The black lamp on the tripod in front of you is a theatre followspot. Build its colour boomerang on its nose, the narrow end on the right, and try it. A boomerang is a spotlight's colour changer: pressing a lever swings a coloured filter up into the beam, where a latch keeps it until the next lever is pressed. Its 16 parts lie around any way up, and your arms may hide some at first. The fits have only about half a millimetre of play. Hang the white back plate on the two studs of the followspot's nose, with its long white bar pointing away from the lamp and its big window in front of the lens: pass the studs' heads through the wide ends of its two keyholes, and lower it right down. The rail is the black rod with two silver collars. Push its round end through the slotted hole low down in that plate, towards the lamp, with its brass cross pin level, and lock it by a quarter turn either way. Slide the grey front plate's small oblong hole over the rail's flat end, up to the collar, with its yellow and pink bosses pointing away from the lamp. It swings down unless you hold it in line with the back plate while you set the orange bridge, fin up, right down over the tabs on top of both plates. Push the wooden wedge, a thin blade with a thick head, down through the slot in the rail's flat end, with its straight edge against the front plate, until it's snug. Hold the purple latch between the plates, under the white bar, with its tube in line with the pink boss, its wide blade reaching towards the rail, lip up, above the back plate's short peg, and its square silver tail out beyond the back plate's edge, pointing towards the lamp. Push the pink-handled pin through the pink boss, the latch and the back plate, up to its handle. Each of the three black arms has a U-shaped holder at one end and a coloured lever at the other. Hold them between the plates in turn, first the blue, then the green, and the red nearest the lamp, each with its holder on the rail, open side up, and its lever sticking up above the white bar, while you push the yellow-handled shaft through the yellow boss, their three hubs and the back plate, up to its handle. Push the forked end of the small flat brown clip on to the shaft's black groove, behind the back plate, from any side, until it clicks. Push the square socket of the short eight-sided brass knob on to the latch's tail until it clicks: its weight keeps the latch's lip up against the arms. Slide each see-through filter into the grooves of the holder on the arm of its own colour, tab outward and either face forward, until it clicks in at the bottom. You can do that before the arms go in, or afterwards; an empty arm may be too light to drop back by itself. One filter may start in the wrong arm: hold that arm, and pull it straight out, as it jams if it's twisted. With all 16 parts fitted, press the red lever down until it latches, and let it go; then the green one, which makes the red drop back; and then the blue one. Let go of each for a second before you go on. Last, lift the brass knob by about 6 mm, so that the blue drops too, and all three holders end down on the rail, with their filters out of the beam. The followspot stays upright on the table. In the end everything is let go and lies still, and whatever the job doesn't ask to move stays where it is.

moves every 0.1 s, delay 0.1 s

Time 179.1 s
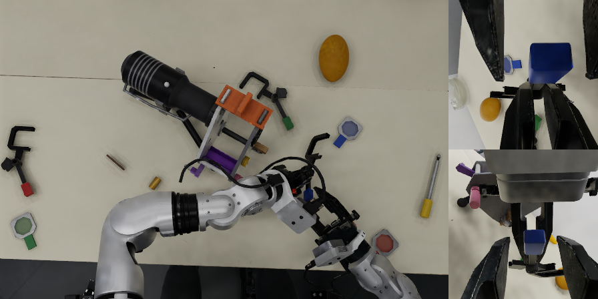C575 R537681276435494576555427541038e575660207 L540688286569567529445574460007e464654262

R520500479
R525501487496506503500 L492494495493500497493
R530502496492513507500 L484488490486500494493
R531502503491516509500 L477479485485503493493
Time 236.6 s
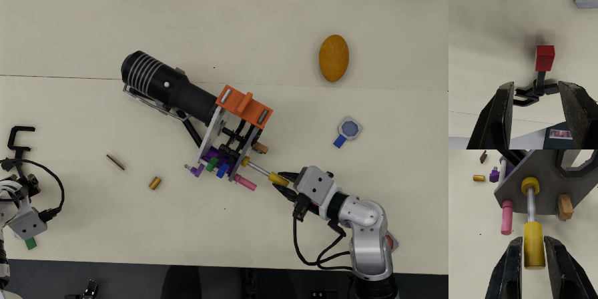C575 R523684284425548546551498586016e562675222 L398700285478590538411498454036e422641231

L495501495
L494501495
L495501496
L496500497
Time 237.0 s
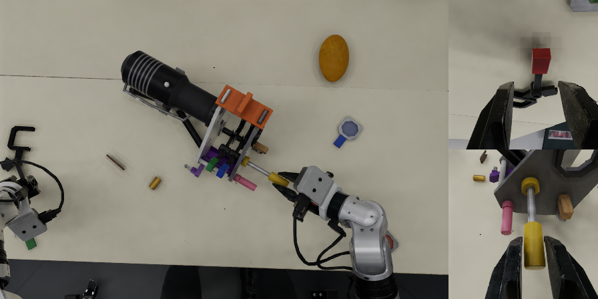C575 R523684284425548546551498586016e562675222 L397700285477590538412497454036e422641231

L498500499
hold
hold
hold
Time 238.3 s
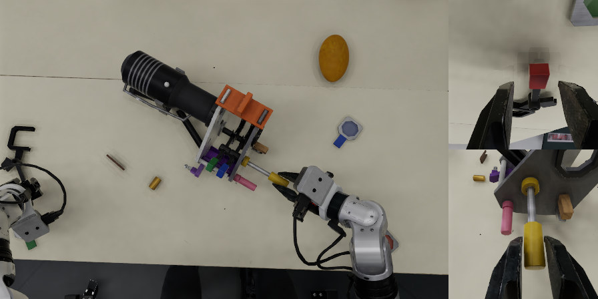C575 R523684284425548546551498586016e562675222 L397705284476590537412496453036e422644232

L500510499
L499507499
L500504499
L500502499500500500463
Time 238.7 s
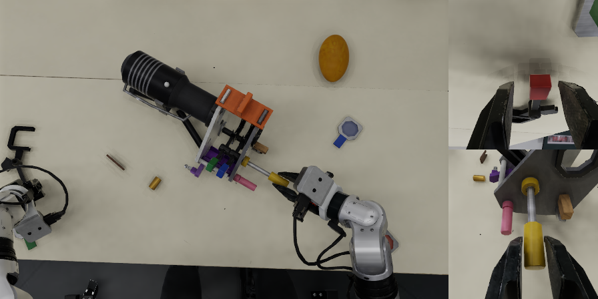C575 R523684284425548546551498586016e562675222 L396707284476590537412496453036e423645232

L501501500501500500463
L501501500501500500477
L501501500500500500485
L501501500500499499485
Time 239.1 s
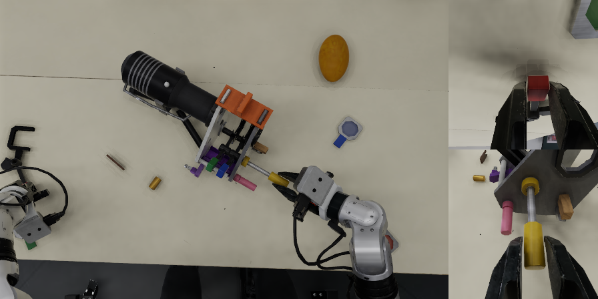C575 R523684284425548546551498586016e562675222 L396707284476590537412495453016e423645232

L501501500500499499485
hold
hold
hold
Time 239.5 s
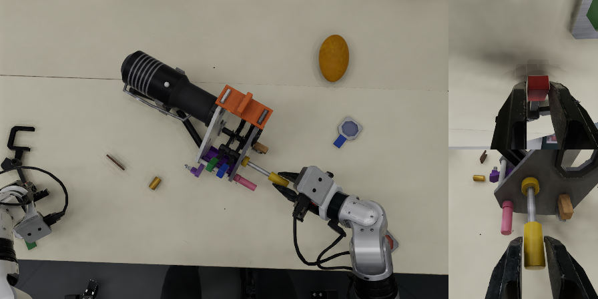C575 R523684284425548546551498586016e562675222 L396707284476590537412496453016e423645232

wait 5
L500491500
L500482500
L513475501500500495490
L524472504500500490490
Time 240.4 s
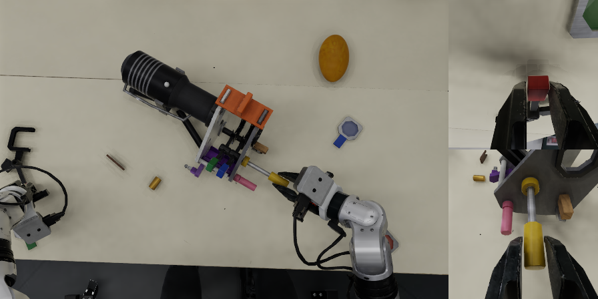C575 R523684284425548546551498586016e562675222 L397706283477590536412496453016e422644232

L528478505500501488490
L531482502499502487490
L533482501498502486490
L533482501499503487490
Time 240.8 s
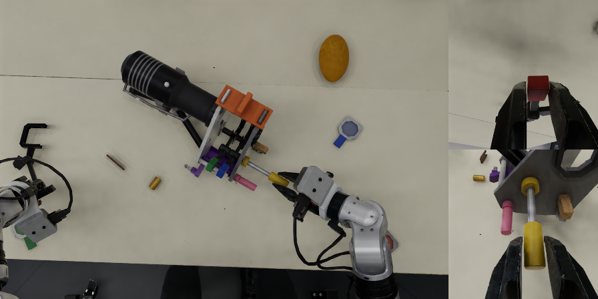C575 R523684284425548546551498586016e562675222 L407699284491594534412508453016e422639231

L535482500498504486490
L536481497498504486490
L535482497498504486490
L535481496498505486490
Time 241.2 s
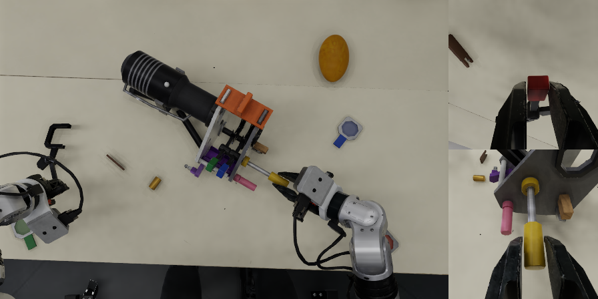C575 R523684284425548546551498586016e562675222 L419694282508595530412521457016e422637231

L537480496498506486490
L534480495498506487490
L535480493498506486490
L535478492498506486490
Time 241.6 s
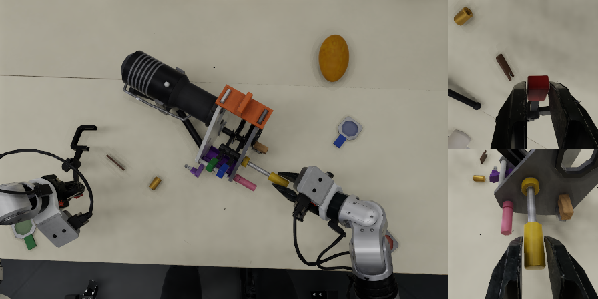C575 R523684284425548546551498586016e562675222 L431688280525594525414533462016e422635230

L533479492498506487490
L537476490498507484490
L542473488497508481490
L545468487497508479490
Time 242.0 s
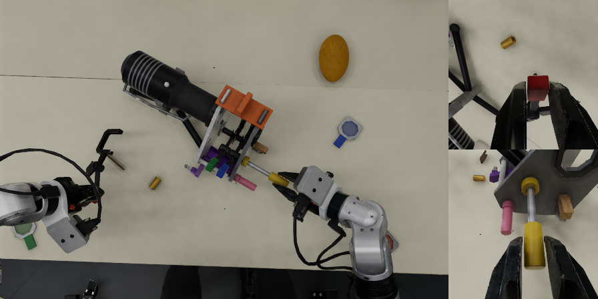C575 R523684284425548546551498586016e562675222 L443681276542589518418546467016e422633230

L546467486496508478490
L542466486495506478490
L541466487495506477490
L536467490493503477490
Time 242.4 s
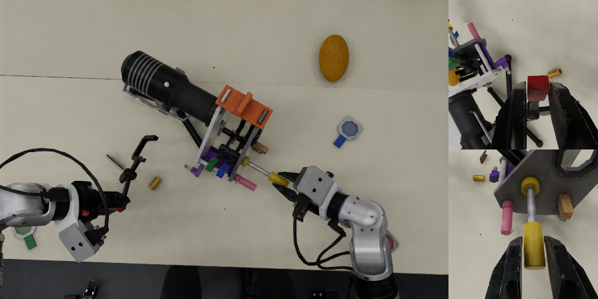C575 R523684284425548546551498586016e562675222 L458671271564576508428563471016e422631230

L534468492492502477490
L530471496489500478490
L527474498487499479490
L523478501485498481490
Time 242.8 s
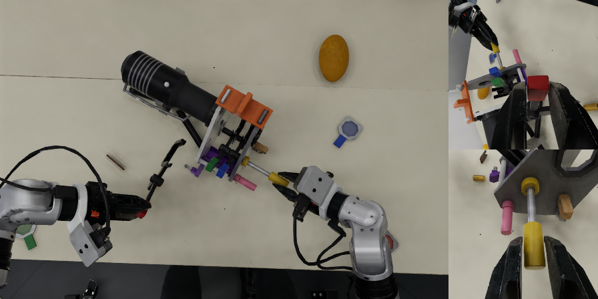C575 R523684284425548546551498586016e562675222 L469661268581559498444575465016e422631231

L520482502483497482490
L516488503486497486490
L512492504489498490490
L509494505492499493490
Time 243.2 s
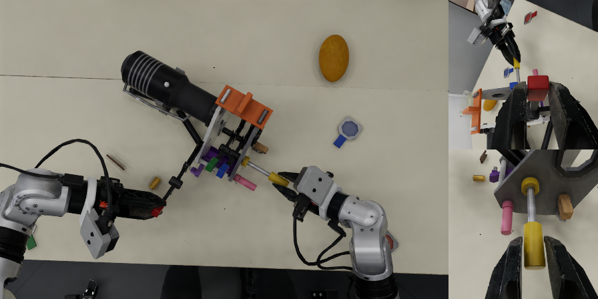C575 R523684284425548546551498586016e562675222 L476657268590543491459576450016e423634234

L508494505492499493490
L507495505493499494490
L504495504496499496490
L502496503
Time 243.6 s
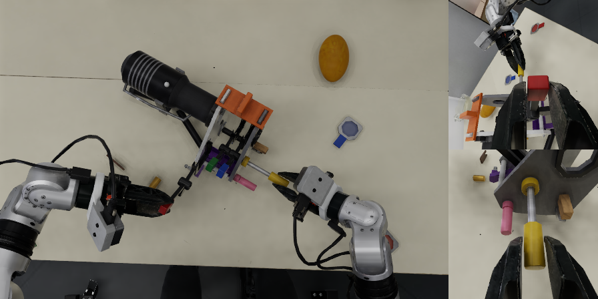C575 R523684284425548546551498586016e562675222 L479656269592536487464574443016e424636236

L500496502
L500497501
L501497501
L501497501
L500497502
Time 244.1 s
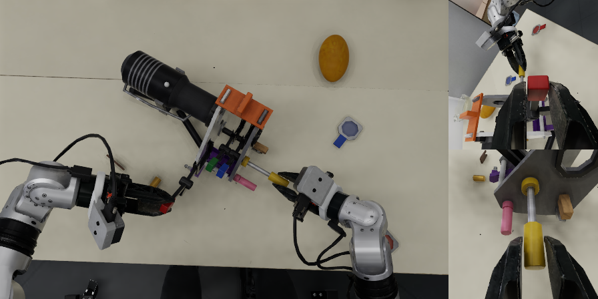C575 R523684284425548546551498586016e562675222 L479656269593535487464573442016e424636236

L500498501
hold
hold
hold
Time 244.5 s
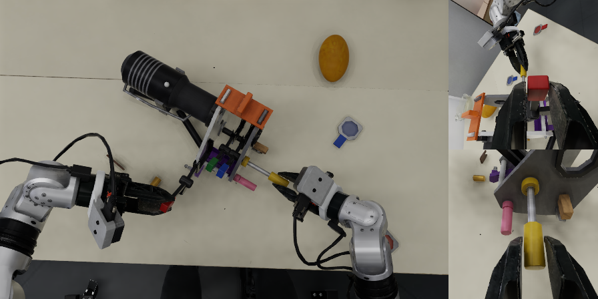C575 R523684284425548546551498586016e562675222 L479655269593534488465574442016e424636237

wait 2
L503505506
L506510512
L509515516
L508516517
L508516517
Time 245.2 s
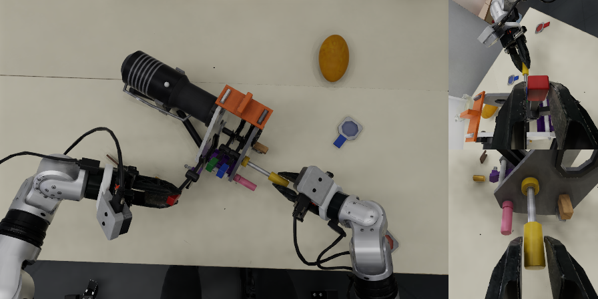C575 R523684284425548546551498586016e562675222 L481657272593533487466574442016e425639239

L508516518
L508517517
L508517517
L507515515
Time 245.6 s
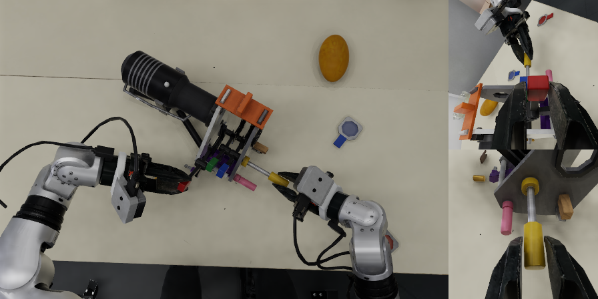C575 R523684284425548546551498586016e562675222 L485663279594533488466574442016e430644246

L506513513
L504511511
L503508506
L502506505
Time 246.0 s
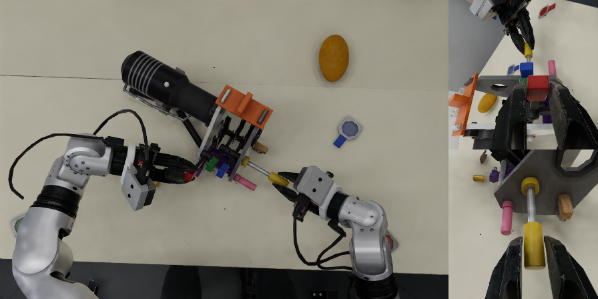C575 R523684284425548546551498586016e562675222 L487667284593534488466573441016e434648250

L503504504
L504504505
L503503506
L503504506
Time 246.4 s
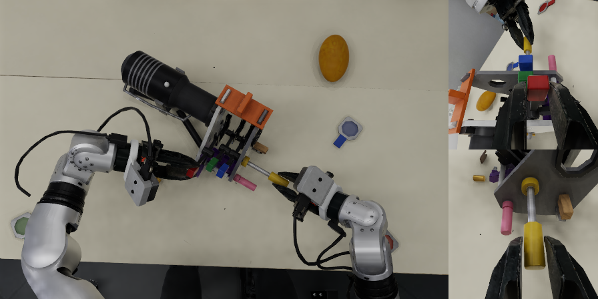C575 R523684284425548546551498586016e562675222 L488669286593534489466573441016e436650252

L503504505
L502502503
hold
L501498500
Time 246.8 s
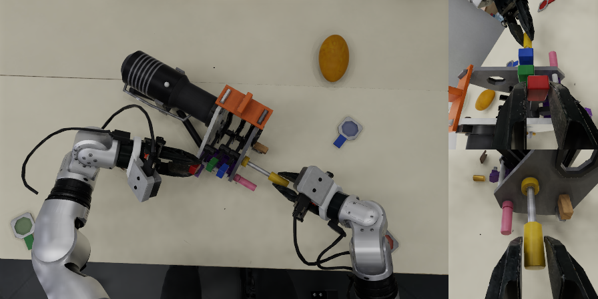C575 R523684284425548546551498586016e562675222 L489671287593534488465573441016e439651253

L502498499
L502498500
hold
hold
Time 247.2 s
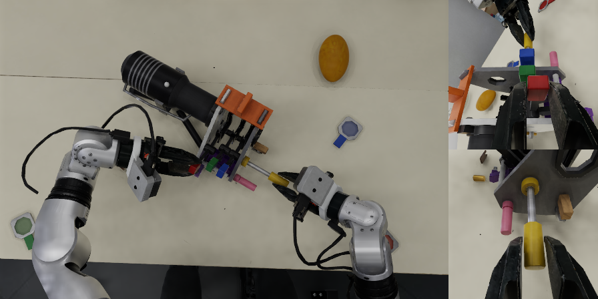C575 R523684284425548546551498586016e562675222 L489670287593534488465574442016e439651253

hold
hold
L502502502
L502503504
L503504506
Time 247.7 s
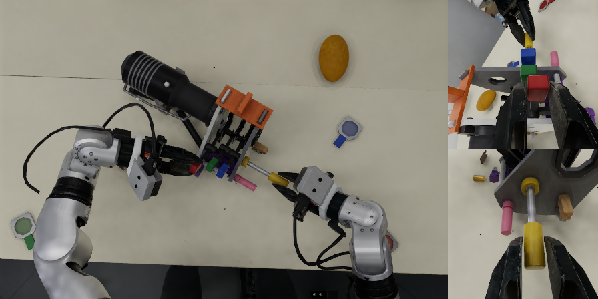C575 R523684284425548546551498586016e562675222 L489671288593535488465574442016e440651254

L502504506
L502503505
L501503505
L501503506
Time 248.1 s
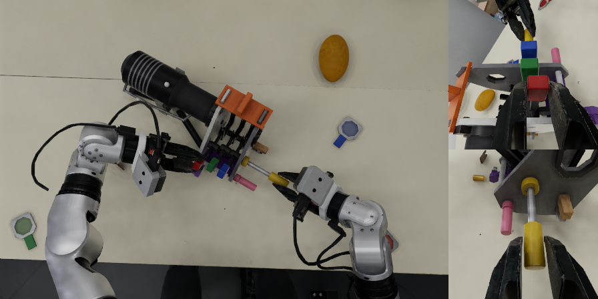C575 R523684284425548546551498586016e562675222 L490672289593535487465573442016e443652255

L501502505
L500501503
hold
hold
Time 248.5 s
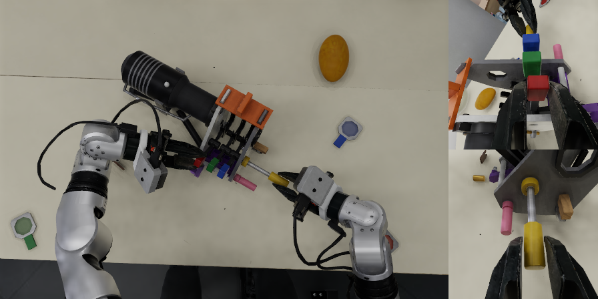C575 R523684284425548546551498586016e562675222 L491673291593534488465573442016e446653257

hold
R498500501
R495500502
R493500503
R492500504500499501490
R492500504
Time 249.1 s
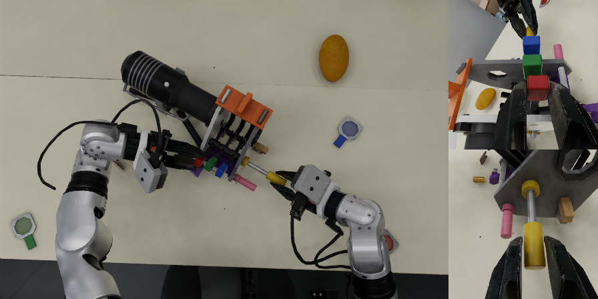C575 R521684285425548545551499586016e561675223 L491673291593534488465574442016e446653257

R492500504
R494500503
R497500501
hold
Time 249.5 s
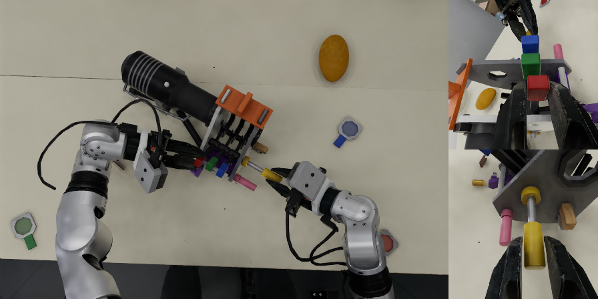C575 R519684286425548545551499586016e560675225 L491673291593534488465574442016e446653257

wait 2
R496500502
R493500503
R494500503
R495500503
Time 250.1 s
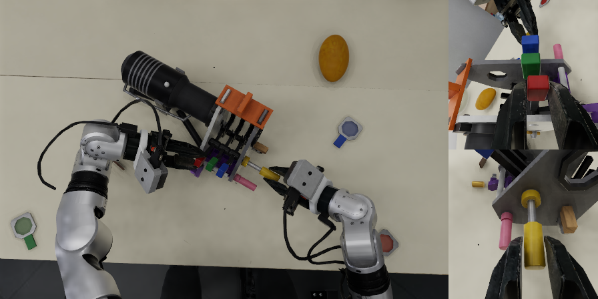C575 R518684287425548545551499586016e560675226 L491673291593534488465574442016e446653257

R494500503
R495500502
R494499502
R493499503
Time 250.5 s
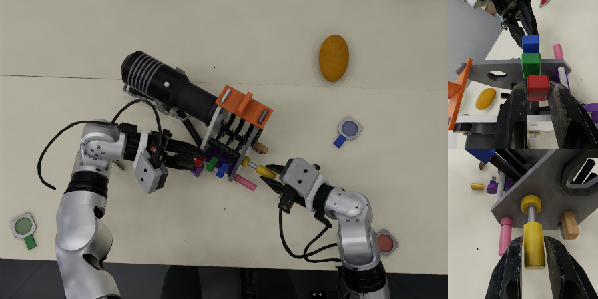C575 R517684288425548545551499586016e559675227 L491673291593534488465574442016e446653257

R494500502
R497500501
R498500501
R498500500
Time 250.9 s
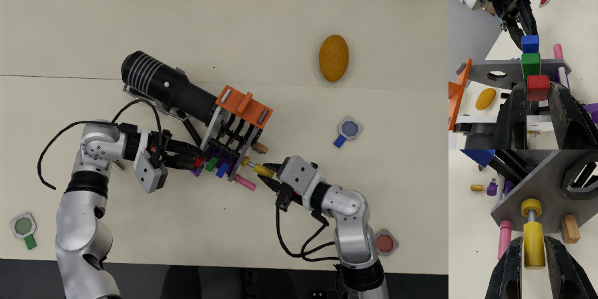C575 R516684288425548545551499586016e558675228 L491673291593534488465574442016e446653257

R498500500
hold
hold
hold
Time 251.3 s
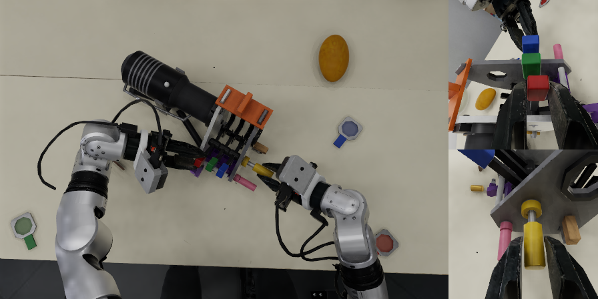C575 R515684289425548545551499586016e558676228 L491673291593535488465574442016e446653257

hold
L500500500500500500523
L500500500500500500523
L500500500500500500519
hold
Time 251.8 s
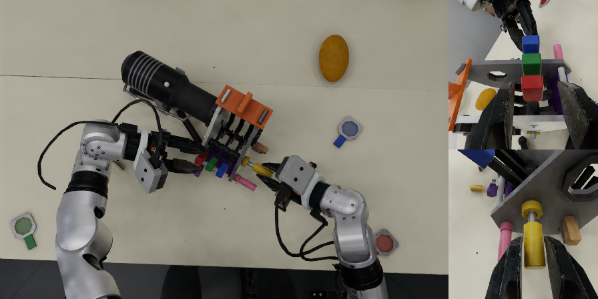C575 R515684289425548545551499586016e558676228 L491673291593534488465574442035e446653257

hold
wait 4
R498500501 L497494494
R496500502 L495489490
R496500502 L495491487
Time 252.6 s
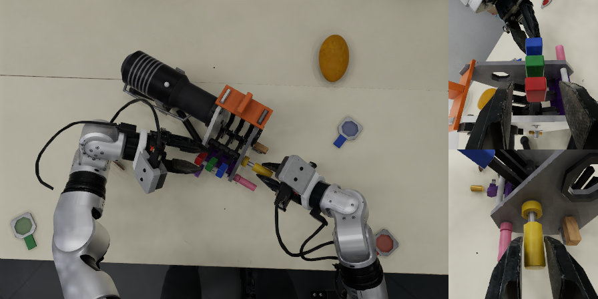C575 R515684289425548545551499586016e558676228 L490671290593534489466574442037e444653256

R496500502 L499493488
R497500502 L498494490
R497500502 L496494491
R498500502 L497495492
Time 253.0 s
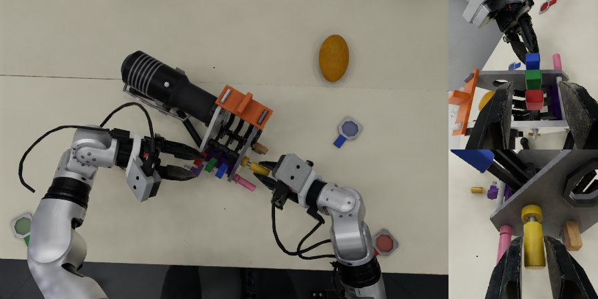C575 R514684289424548545550499586016e557676229 L489668286593535488465574443037e438649253

R498500502 L497495493
R498500502 L497496495
R496500502500501499490 L498498498
R494500503
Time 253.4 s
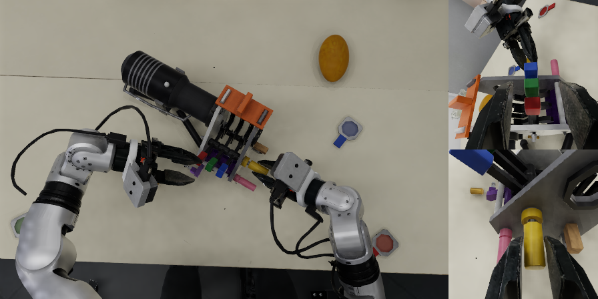C575 R513684290425548545551499586016e557676230 L488666284593535487465574443037e435648251

R496500502 L498501500
R498500501 L498501500
L498501500
hold
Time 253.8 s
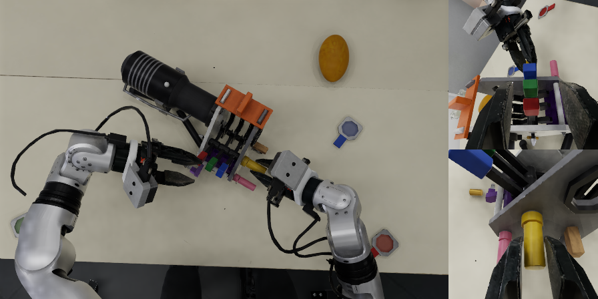C575 R512684290425548545551499586016e556675231 L488666284593535487465574442037e435647251

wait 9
R499500500
R501500500
R501500500500500500523
R500500500500500500523
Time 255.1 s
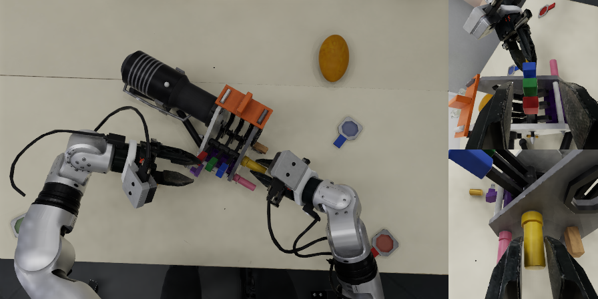C575 R512684290425548545551499586017e556675231 L488666284593535488465574442037e435648251

R501500500500501500519
hold
hold
hold
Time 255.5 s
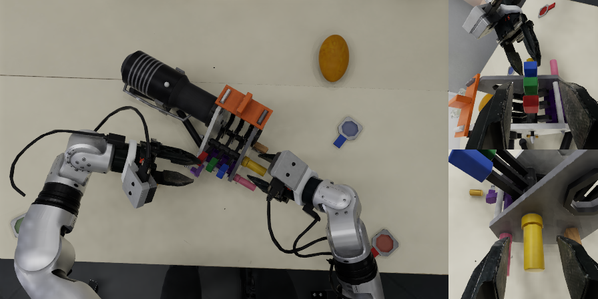C575 R512684290425548545551498586038e556675231 L488666284593535488465574442037e435648251

hold
hold
hold
R504493498
R508487496
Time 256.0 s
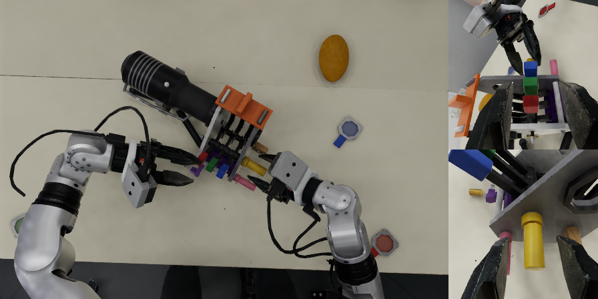C575 R513684290425548545551499586038e557675230 L488666284593535488465574442037e435648251

R511482494
R510479493
R506485496 L499501495501503507500
R502492498 L497503490503505513500
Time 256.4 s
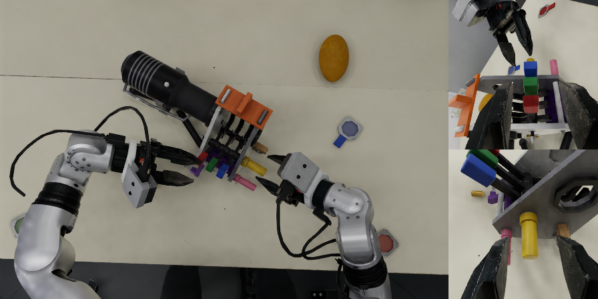C575 R516678289426549546552498585038e559674231 L487666284593535488464574442037e434647250

R500498499 L496490487510506515488
L496478486515507513488
L495476487517505514492
L495480488517504515500
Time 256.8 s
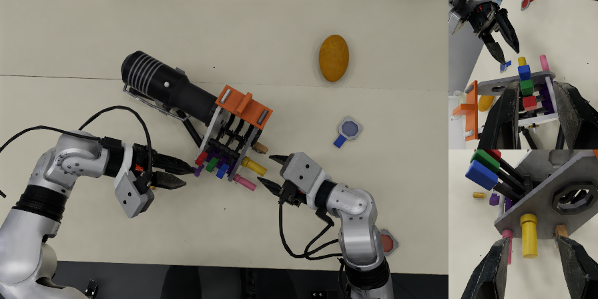C575 R516677288426548546552498585038e559674231 L485662281585551489450574455026e430640247

L491496493513500518500
L489507497510497520500
L485519502506493521500
L483525506504492521500
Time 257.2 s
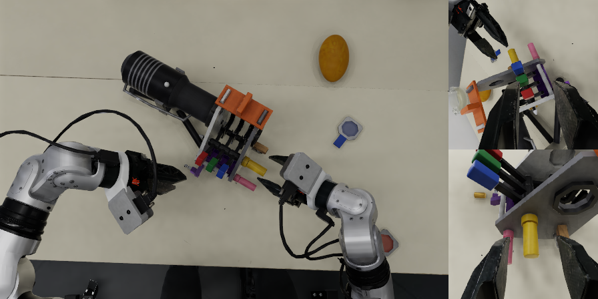C575 R516677288425548546552499586038e559673231 L481660278574567497437569466026e427633243

L480529509502490521500
L477531510501489522500
L474533511501488522500
L473533512501488522500
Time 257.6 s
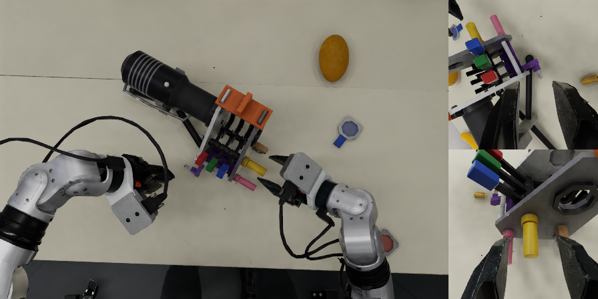C575 R516677288425548546552498586038e559673231 L474670281553585509424551460026e426632240

L470533512501488522500
L469533511501488522500
L469532510501489522500
L469531510502489522500
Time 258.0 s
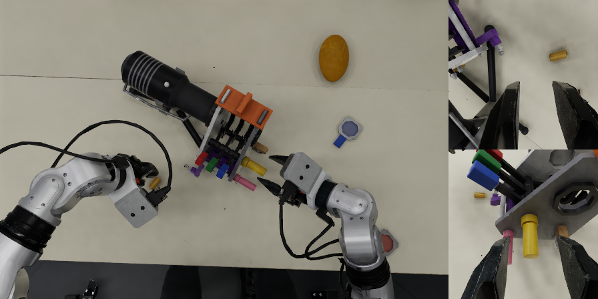C575 R516677288425548546552498586038e559673231 L464681285529594516420533451026e426633241

L469529510503489522500
L469527510504488522500
L480517507503492515500
L482514507503492515500
